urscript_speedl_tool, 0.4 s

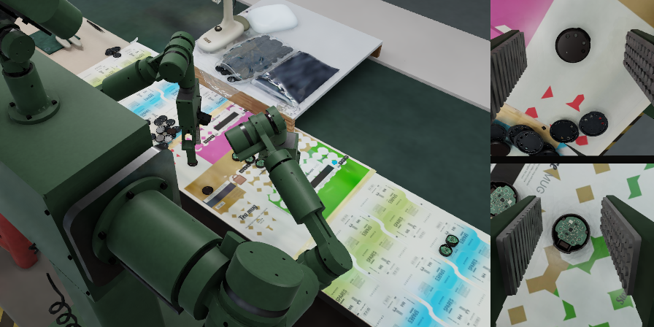R 95 974 891, 9 88 46, 98 0 -19, 37. L -139 967 930, 0 100 0, -10 0 -99, 60. Camera 1022, 0 74 67, 100 0 0

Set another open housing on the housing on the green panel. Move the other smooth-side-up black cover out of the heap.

speedl(in_tool([-0.028, -0.002, 0.046, 0.00, 0.00, 0.00]), a=5) # right
rq_move(142) # right
speedl(in_tool([-0.018, -0.002, 0.064, 0.00, 0.01, 0.00]), a=5) # left
rq_move(154) # left
